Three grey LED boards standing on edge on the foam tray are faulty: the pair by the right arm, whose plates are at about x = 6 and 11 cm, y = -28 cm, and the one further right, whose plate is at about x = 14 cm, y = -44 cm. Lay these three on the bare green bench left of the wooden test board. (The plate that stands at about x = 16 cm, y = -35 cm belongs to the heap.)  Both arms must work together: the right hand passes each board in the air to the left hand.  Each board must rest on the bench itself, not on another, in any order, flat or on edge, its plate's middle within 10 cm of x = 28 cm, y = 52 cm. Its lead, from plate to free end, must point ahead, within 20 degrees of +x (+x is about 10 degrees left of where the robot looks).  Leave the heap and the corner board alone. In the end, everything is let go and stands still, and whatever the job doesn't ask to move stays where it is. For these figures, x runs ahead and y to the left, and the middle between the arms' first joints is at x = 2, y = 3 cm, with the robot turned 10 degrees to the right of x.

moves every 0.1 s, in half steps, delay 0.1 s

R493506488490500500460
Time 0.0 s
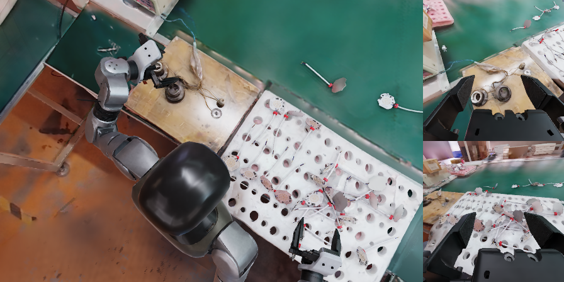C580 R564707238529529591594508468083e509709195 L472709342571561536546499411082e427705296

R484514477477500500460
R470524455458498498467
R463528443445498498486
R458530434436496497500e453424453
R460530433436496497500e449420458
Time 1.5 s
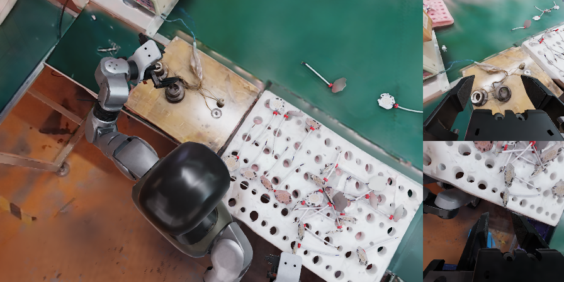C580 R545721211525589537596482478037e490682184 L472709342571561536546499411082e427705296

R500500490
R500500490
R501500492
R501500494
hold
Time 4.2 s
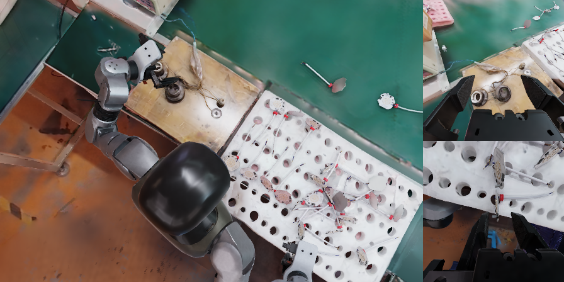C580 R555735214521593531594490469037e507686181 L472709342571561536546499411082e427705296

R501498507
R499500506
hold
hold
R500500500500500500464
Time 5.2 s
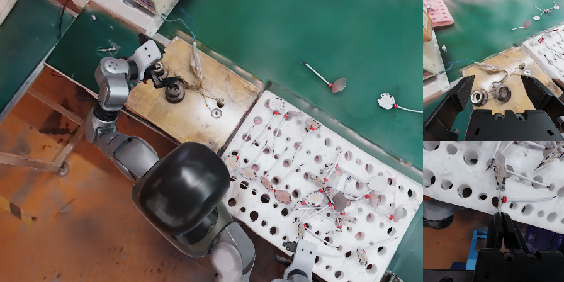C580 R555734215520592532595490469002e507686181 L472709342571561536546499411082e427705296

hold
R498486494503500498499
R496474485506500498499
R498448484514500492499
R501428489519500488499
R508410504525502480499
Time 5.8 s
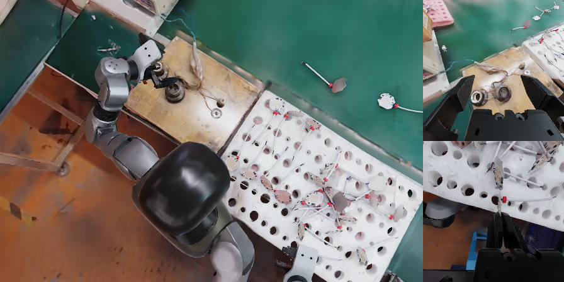C580 R554729214523590537594489469002e503685181 L472709342571561536546499411082e427705296

R514402517527502476499
R510434515518500484499
R505466506509500493499
R500492497
R502496496
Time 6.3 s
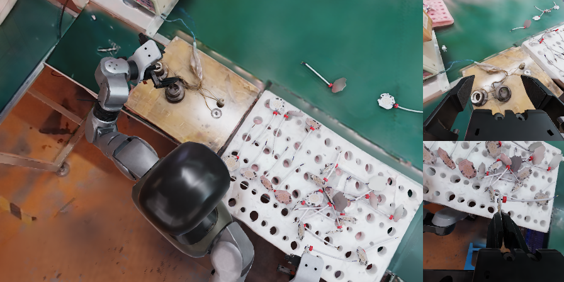C580 R556715216531581549593484467002e499685182 L472709342571561536546499411082e427705296

R502498496
R502500496
hold
hold
hold
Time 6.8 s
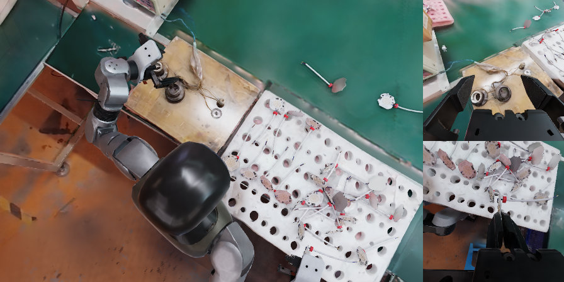C580 R556715216532581550593484467002e499685182 L472709342571561536546499411082e427705296

hold
R500494520510496503499 L513494500512502499460
R501490540519492508499 L523490500523506500460
R501480576538484516499 L543480499544510498460
R503474597549480520499 L555474502558512500476
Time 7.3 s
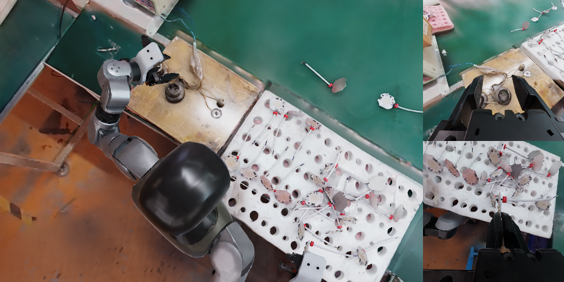C580 R557714221529577557594488469002e502687182 L475708341573557538544505410043e429707294

R497472612557478527499 L566468499567516498489
R489472615555478531499 L568466500571516500500
R482474616552478533499 L569466494571518500500
R476474618550478534499 L568468490571518500500e509518463
R470476618547478540499 L566468484572518497500e503514462
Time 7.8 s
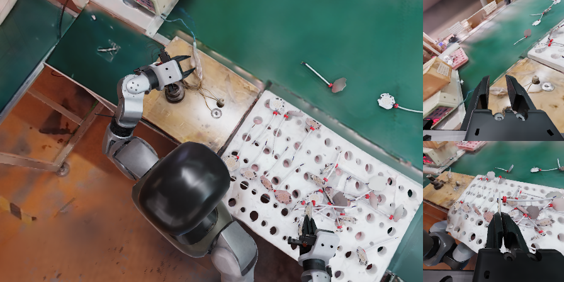C580 R557707245506549587598514485002e518697187 L488703341578534552535545418026e435715288

R468476617542478541499e562544556 L565468479570520496500
R464478615537478544499e556544565 L563468473570520496500
R462478617535478544499 L561470467572520497500
R458476617532478546499 L559474461569518497500
R458478617527478547499 L558476457569520497500
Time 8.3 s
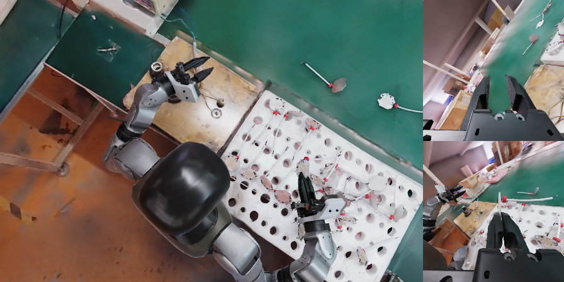C580 R552700271485516598590543507002e530708202 L500698338585506553527580447026e435717282

R454476616523476548499 L555478454569520497500
R451476615520476545499 L553480451569520497500
R448472615517476545499 L553478448568520495500
R448470615515478544499 L552480446568520495500
R451468602513478539499 L549480446568520495500
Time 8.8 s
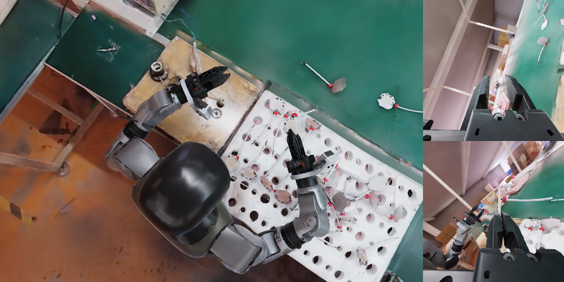C580 R545695297472490595568569527002e533716225 L511693330590481539525596490026e437718283

R453468593512480534499 L548484444567520498500
R462472571509484524499 L543484448562518497500
R466476554508486517499 L540486453556516497500
R476482531507490505499 L530488464542512498500
R480484516504494499499 L523492471532510498500
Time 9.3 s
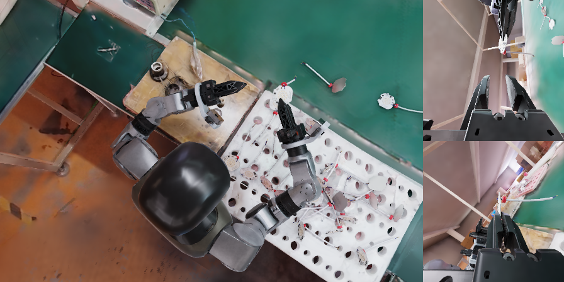C580 R539692313468477592547581536002e531716239 L520690320593468515527591531026e441718289

R481482508505494496499 L512492480518508496500
R481480505506494495499 L506492488508506497500
R482480504506494495499 L504492492
R482480504506494495499 L502490493
R484484502503494495499 L502490493
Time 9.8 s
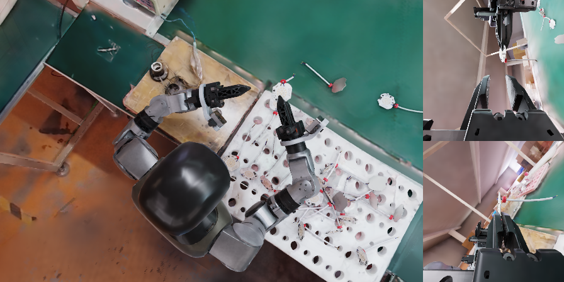C580 R539691314468476592546581537002e531716241 L522691318594467509527588539026e442718290

R488488501503496498499 L502488493
R493494501 L502490493
L501492494
L500494497
hold
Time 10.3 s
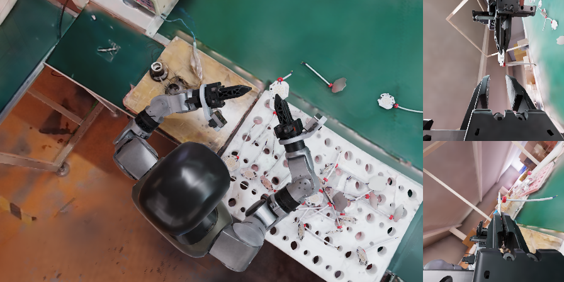C580 R537690315466475591546580539002e531715241 L522690317594466507528588539026e442718291

hold
hold
hold
L515502503502504493500
L531504506506510488500
L546510510507514487500
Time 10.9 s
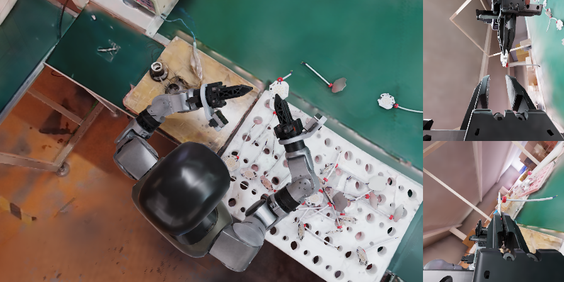C580 R537690315466475591546580539002e531715241 L523688317592462505533586539026e444718292

L547516508507516489500
L543516507505514491500
L535514506505512493500
L527508502503506498500
L523504500
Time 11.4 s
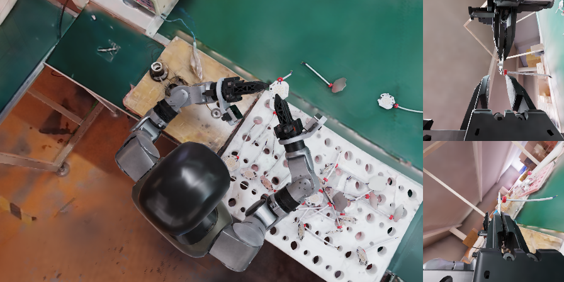C580 R537690315466475591546580539002e531715241 L532689319588453494546580538026e454717298

L519498498
L516496500
L516498500
L516498500
L517498502
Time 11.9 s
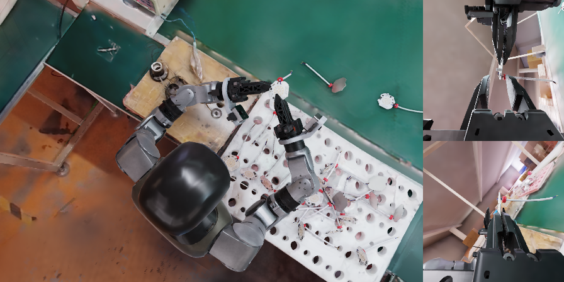C580 R537690315466475591546580539002e531715241 L535688318587452493547580537026e457717299

L512500503
L507502502
L504504502
L504502502501500502473
L504502502501500502473
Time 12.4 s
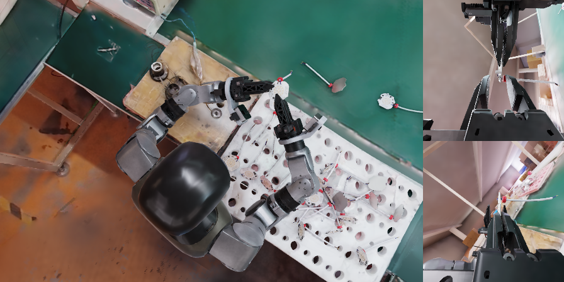C580 R537690315466475591546580539002e531715241 L537687318588452493547580538020e458717299

L503502500501500502487
hold
hold
hold
hold
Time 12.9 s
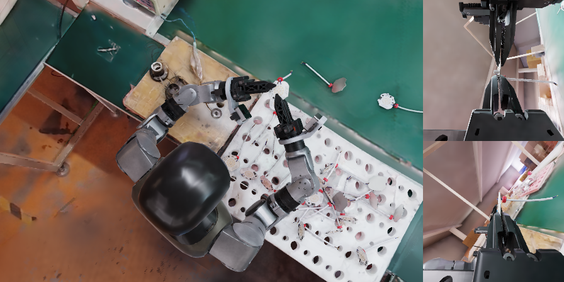C580 R537689315466475591546580539002e531715241 L537687319588453493546580538001e458717299

hold
hold
hold
R500500500500500500529
R500500500500500500529
R500502500499500498521
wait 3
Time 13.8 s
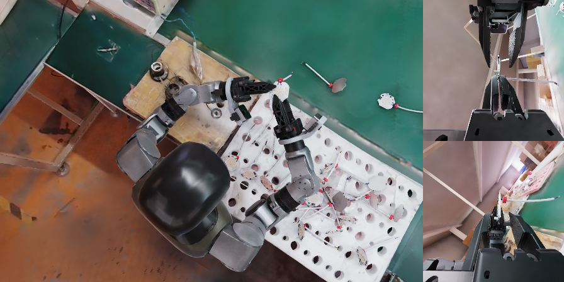C580 R537689315466475591546580539030e531715241 L537688318588453493546580538002e458717299

hold
R508506478500500500507 L479498512495494494499
R517512456500500500507 L457500523489488486499
R525528419493502491500 L418496544477476475499
R528538394487502480500 L392492557470470465499
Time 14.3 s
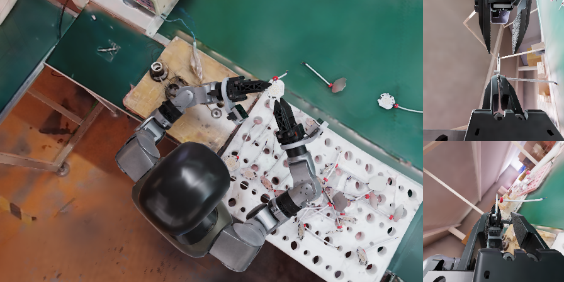C580 R539692310466478591548579537036e532716237 L533689321587450499547580537002e455718297

R526546381478502466500 L377488564468466459499
R522548379473502460500 L374486566469464458499
R522548379467504455500 L371490566468464459499
R523548377463506453500 L370494567468464459499
R525542376460506450500 L370498564467464458499
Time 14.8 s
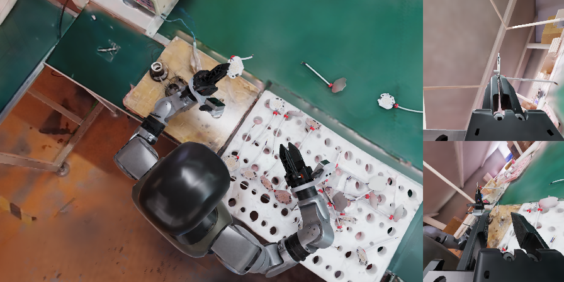C580 R544704284465507593569570520037e535711213 L508688334566433534559574532002e446721285

R528538374458506447500e480424384 L369502563467464458499
R533528377455506443500e474414396 L367506561465464459499
R537520379454506442500 L367510561466464460499
R541516384453506443500 L367516561465462459499
R544516384450506443500 L370522561465462459499
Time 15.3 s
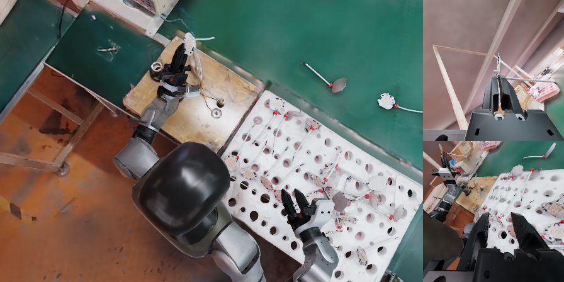C580 R548713256476550583590544499037e530696190 L480689348530431566571562533002e444721278

R542522383447504445500 L371528559465462459499
R542530378444504445500 L369530557465464459499
R538534386446504451500 L370536554465464456499
R534534394450504456500 L370542551465462456499
R530526418460502465500 L372552547467462455499
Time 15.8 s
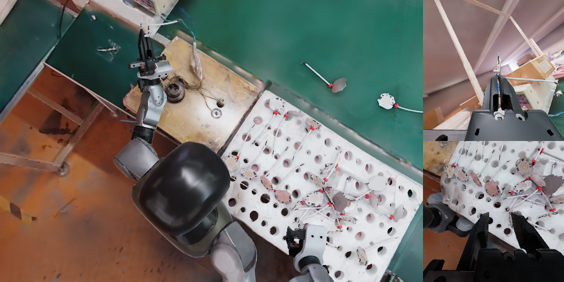C580 R553720232500582557599508489037e518683181 L452694361487447584579546541002e447722277

R525520432468502472500 L374560543466462453499
R519510457480502485500 L374568538467462452499
R514504469488504491500 L375572535469462451499
R511500479493506495500 L377578531470462452499
R510498480493506495500 L379582527472462451499
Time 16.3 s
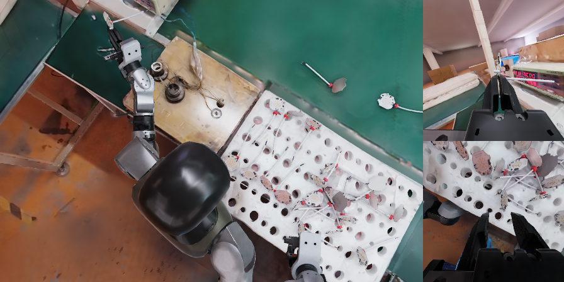C580 R555723225510589545599494490037e513680180 L426706370448479583579525556002e452722285

R510500480493506498500 L391578523473464455499
R508498481493506498500e498478497 L402570518475468459499
R509498485495504497500e499480498 L425554511481474469499
R505496493 L442542507485480478499
L467522503491490492499
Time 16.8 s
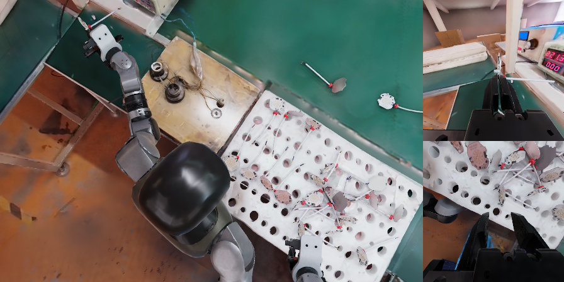C580 R556723222513590541599492488037e513678180 L406721375428513569570511571002e452717298

L483506501496496498499
L494496499
L496490501
L496488501499500506499
L496488501501500507499
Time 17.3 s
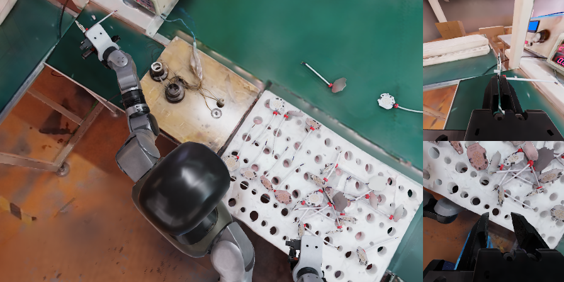C580 R556723222513590542599491488037e513678180 L403724375427519566568509573002e451716300

L496490501
L498492501
hold
hold
hold
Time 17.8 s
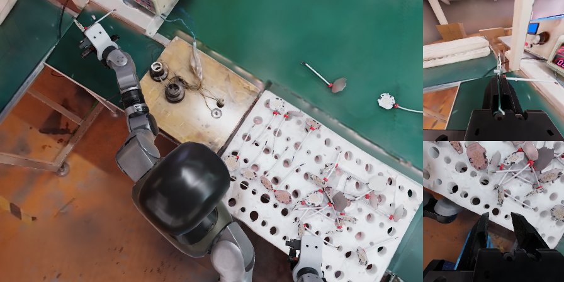C580 R556723222513590541599491488037e513678180 L403723375427517566568510573002e451715300

L495504497498496494499
L492512493494490489499
L487522490491484479499
L484528487489480473499
R508508507503500508500 L483534485487480467499
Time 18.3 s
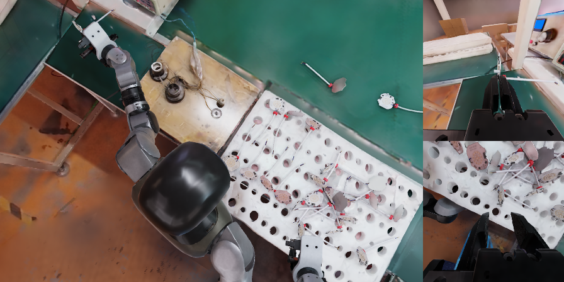C580 R556723222513590541599491488037e513678180 L401724374424523560564509577002e452714302

R516516513508500517500 L485538484484480467499
R517528522512500521500 L487536487486482470499
R515534519510500523500 L491534489487484474499
R511534517508500519500 L495528491491488479499
R504524512506500513500 L498520494495492484499
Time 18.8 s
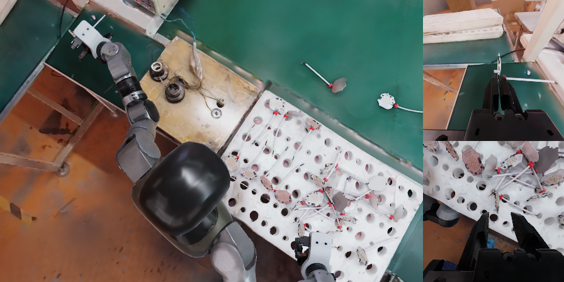C580 R560727225504589546599501489037e520680181 L398730371422543546553505585002e452710307

R499522511503500508500 L500522497496494488499
R497518512 L502522499496496488499
R500516513 L503522500497496490499
R500514510 L503518500500496490499
R499512508 L504516502501496492499
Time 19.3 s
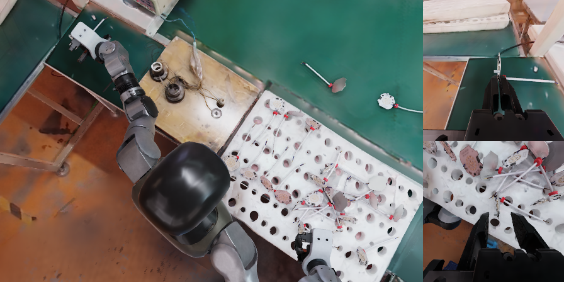C580 R560731227500588548599507489037e523682182 L397734370423550540549505587002e451708309

R499512508 L504514502499498493499
R500512510 L502512503499498493499
R502510509 L504512502499498493499
R502506506 L504508502501498494499
R502502503 L505506503
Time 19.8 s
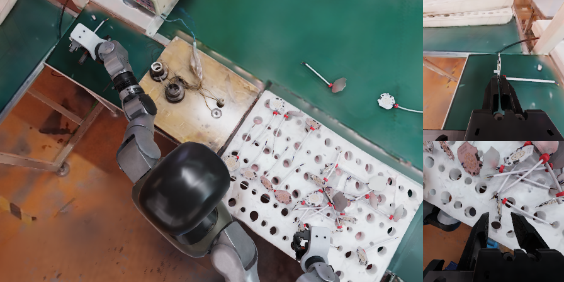C580 R560734228499588548599508488037e524683183 L396736369424553538547505588002e450707310

L505502503
L507500505
L507500505
L507502505
L505502503
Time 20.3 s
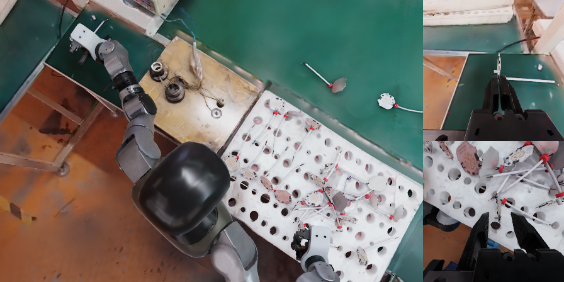C580 R560734228499588548599507488037e524683183 L396737370424553538547504588002e450707310

hold
hold
L500504500
L500510500
L500512500
L500514500
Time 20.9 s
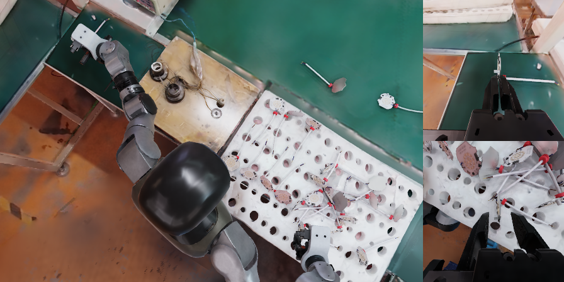C580 R560734229499588548599507489037e524683183 L397738370425554538547503588002e451707310

L497514500
L497512500
L496514498
L499514498
L497514500
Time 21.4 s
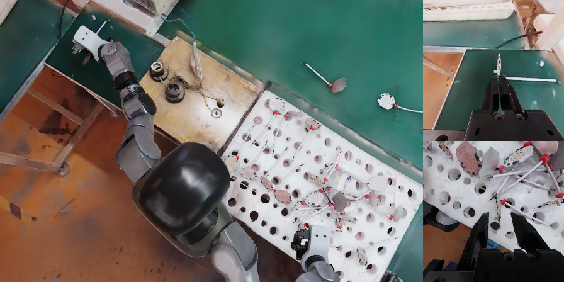C580 R560734229499588548599507489037e524683183 L397740370425554537546503589002e450706310

L497514500
L497516500
L499514498
L499514498
L500518497
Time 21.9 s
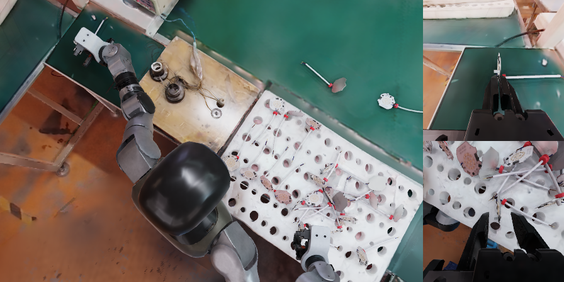C580 R560734229499588548599507489037e524683183 L397742370424553537546503589002e449706311

L500500500500500500499
L500500500
hold
hold
hold
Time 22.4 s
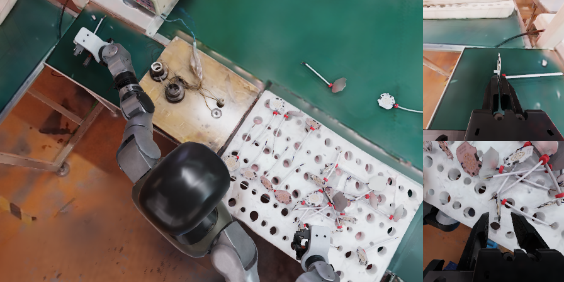C580 R560734229499588548599507489037e524683183 L397742370424553538546502589002e449706311

R500500500500500500464 L500502500500500500525
R498500501500500500464 L500502500500500500525
R500500500500500500478 L500500500501500502517
hold
hold
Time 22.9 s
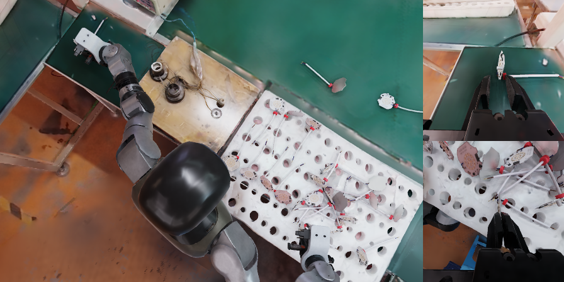C580 R560734229499588548599507489002e524683183 L397743370424553538546502589025e449706311

hold
hold
R498488491503500500499 L512490493
R498476484506502501499 L523478487
R502448486516502495499 L536456484502506506500
R504428492522504493499 L537432486505510516500
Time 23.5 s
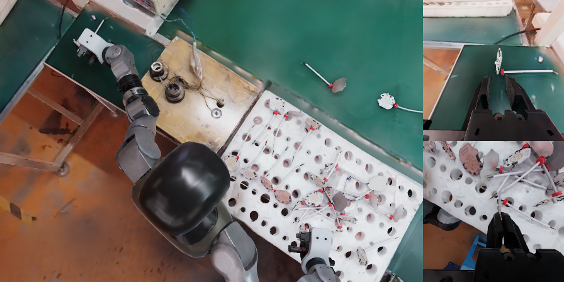C580 R560732227500587549599507489002e523682182 L400741369425553539547501588025e452709309

R507408509531506488499 L535426496510516525500
R510398525534508486499 L527424505513522533500
R506430521524506489499 L521434511514524534500
R500466510512502496499 L522446515514522530500
R497490502 L518454514511518524500
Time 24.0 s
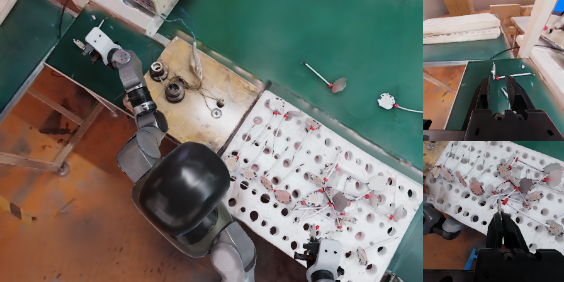C580 R562716229509576564599500485002e517682181 L406728368422535552557505582025e457715301

R497496500 L512470509507512515500
L511478507506510513500
L509482505504508512500
L509482505504510512500
L508484504503508510500
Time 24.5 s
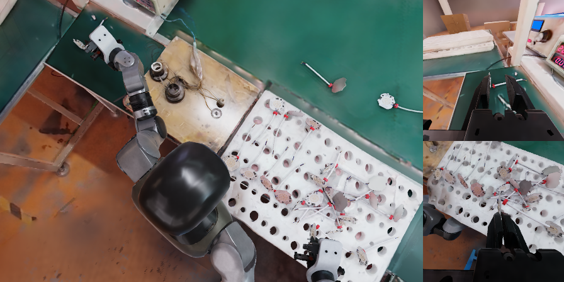C580 R562715229509575565599501485002e517682181 L408722370423523560563507578025e456717299

L508486504505508509500
L505486503503506508500
L505486503503506508500
L504488502502506509500
L503492500501504507500
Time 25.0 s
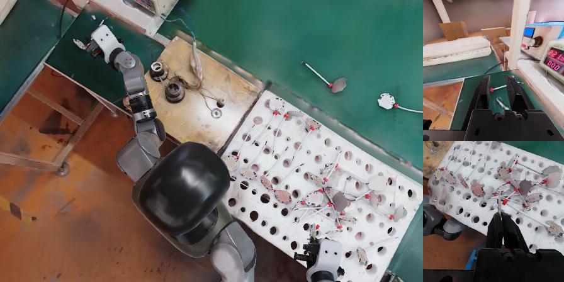C580 R562715229509575565599501485002e517682181 L409719371425517564566509575025e456718297

hold
hold
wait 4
R492492522512498503499 L516490498505506509500
R485484545523496507499 L533480494509514518500
R470472585545494515499 L564458488517526535500
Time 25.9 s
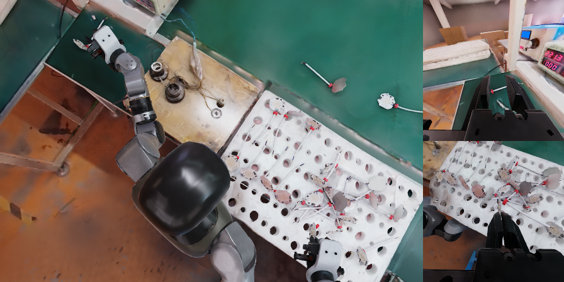C580 R561714231508573568599502486002e517683181 L411718371427513567568512573025e455719295

R459464609557490521499 L584438487523534545500
R454460626562488530499 L600428485526540553500
R453462628557484537499 L604424484529542553500
R456468629550482544499 L609430477529542553500
R459472629544480549499 L613434472531542552500
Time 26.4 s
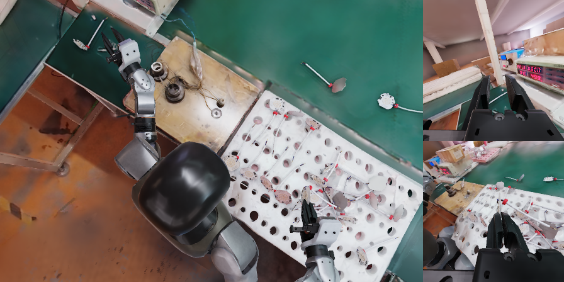C580 R555705255494538592598522498002e523695188 L428706367448479583578528556025e452722282

R461476628536480553499 L618442466532542551500
R458478627532480556499 L621448460534542550500
R455478627527480557499 L622454452536540548500
R452478627523478558499 L620460449537538547500
R449474626518478555499 L621468443537536544500
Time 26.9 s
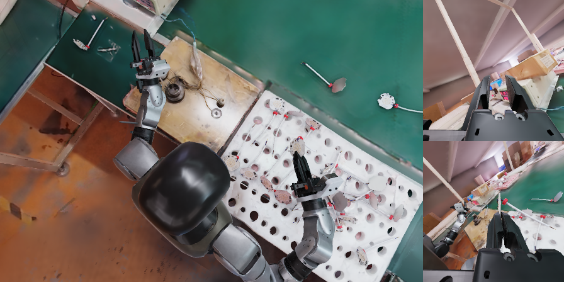C580 R549698284475502597582554520002e535708206 L455695359492446584578548539025e446722276

R445472625515478554499 L618474440535536544500
R447470613512480547499 L615480435533536545500
R451470602509480541499 L613482434534536547500
R459474578508484529499 L611486431534536547500
R466478560507486522499 L608490427533536548500
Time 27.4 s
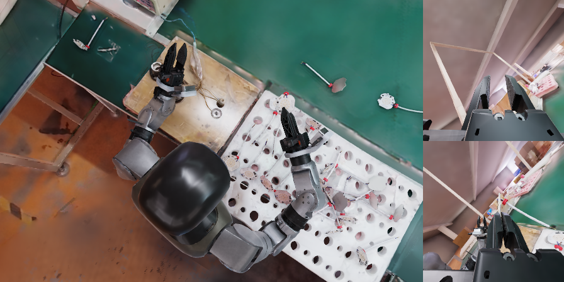C580 R541692309469480593554577535002e537714229 L482689346537432563568566531025e442721277

R475484533505490509499 L604496426531534549500
R478484517504492502499 L601500425531534552500
R479484506502494496499 L600504426531532552500
R481482505505494496499 L597502426531532552500
R480482503505492496499 L588502434526528546500
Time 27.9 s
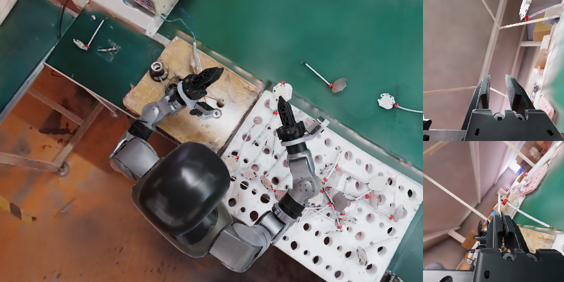C580 R540692314469477592546581536002e536714235 L507689329577444530547582533025e439719283

R480480503506492495499 L577502442523526543500
R481484502505494496499 L558502457518520532500
R488490501 L541502471513514523500
R494496502 L520500490504506512500
L506496501
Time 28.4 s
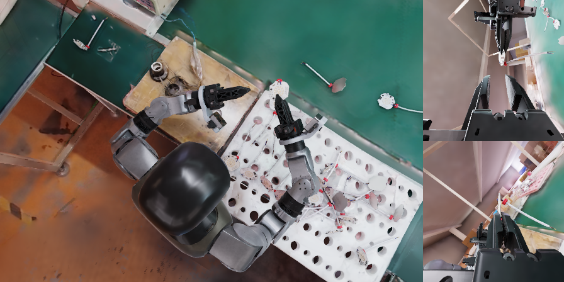C580 R537690315466475591547579539002e536714235 L522691317593465507530587539025e440717291

L498494507
L495490509498496494500
L495490509498496494500
L496490511498496494500
L495492509
